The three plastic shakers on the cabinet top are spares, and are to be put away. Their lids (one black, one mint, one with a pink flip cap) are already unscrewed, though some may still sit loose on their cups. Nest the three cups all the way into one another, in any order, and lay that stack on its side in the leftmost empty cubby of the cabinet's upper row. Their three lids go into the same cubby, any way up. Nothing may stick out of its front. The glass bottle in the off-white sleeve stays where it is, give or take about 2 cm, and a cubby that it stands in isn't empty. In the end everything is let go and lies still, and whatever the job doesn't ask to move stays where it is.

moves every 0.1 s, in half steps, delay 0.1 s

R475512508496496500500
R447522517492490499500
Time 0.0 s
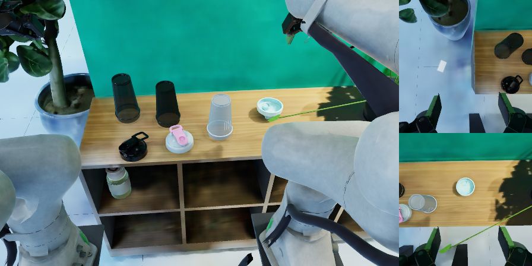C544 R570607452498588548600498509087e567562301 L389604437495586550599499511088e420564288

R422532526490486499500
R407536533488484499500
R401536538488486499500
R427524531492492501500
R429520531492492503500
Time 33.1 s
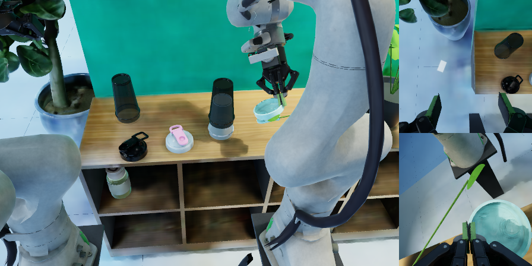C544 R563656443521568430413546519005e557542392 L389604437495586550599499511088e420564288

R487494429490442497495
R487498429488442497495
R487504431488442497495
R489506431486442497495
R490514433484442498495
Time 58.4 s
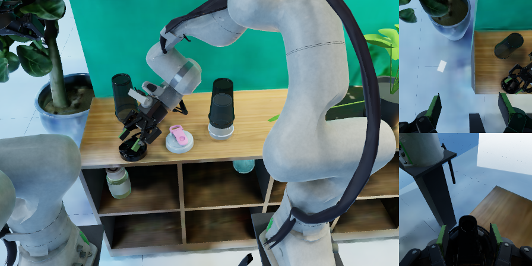C544 R440691437437545437429501571065e541572425 L389604437495586550599499511088e420564288

R504504496502500500460
R506502495500500500460
R504500498500500500467
R504500500500500498470
R504500500500500498470
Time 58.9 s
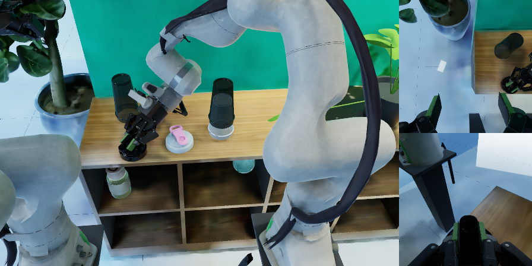C544 R440692436437545437429500571030e540572425 L389604437495586550599499511088e420564288

R504500500500500498470
R504500500
R504500500
R504500498
R504500498
R506478499
R506458501
R511424507
R513392511
R511406509
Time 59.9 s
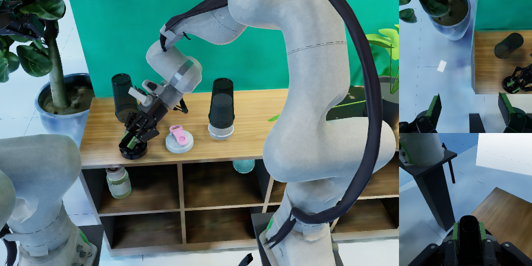C544 R440688437437546437429499571030e541569423 L389604437495586550599499511088e420564288

R511432505
R508462499
R506482495494502501490
R502488498492502501490
R500488502494502501490
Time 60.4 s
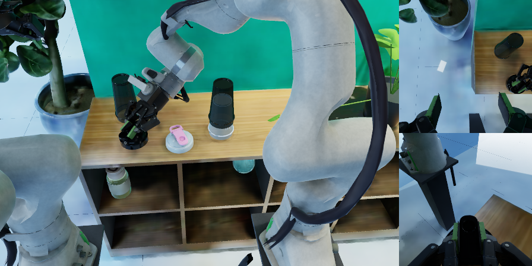C544 R442679437438547438429499570030e543563418 L389604437495586550599499511088e420564288

R496488504
R494490503
R492494501
R494498501
R496500502
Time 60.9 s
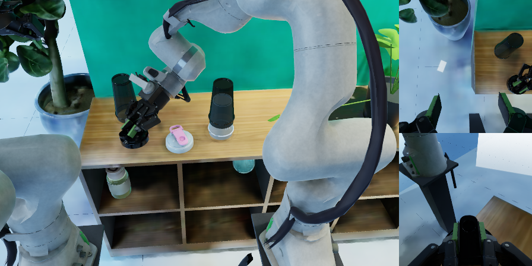C544 R442678437437546437430500571030e544563419 L389604437495586550599499511088e420564288

R496502504
R498502504
R498502504
hold
hold
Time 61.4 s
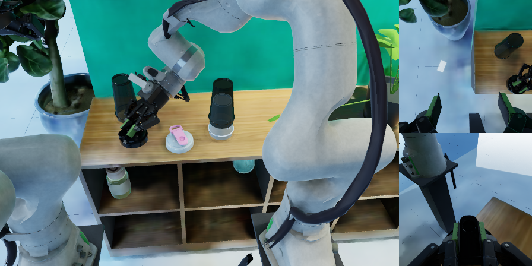C544 R442677438437546437430500571030e544563419 L389604437495586550599499511088e420564288

hold
R500504500
R500504500
R500504500
R515498493498488498490
R531492483496478498490
R552482473493464495490
R565478470491456493490
R575476467491450491490
R577478465491448491490
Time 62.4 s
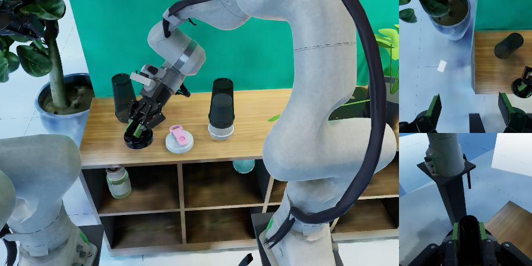C544 R449674433450545426418504557030e544563419 L389604437495586550599499511088e420564288

R577482463493446491490
R577484463493446489490
R575488463493446489490
R575490461495444488490
R573494461495444488490
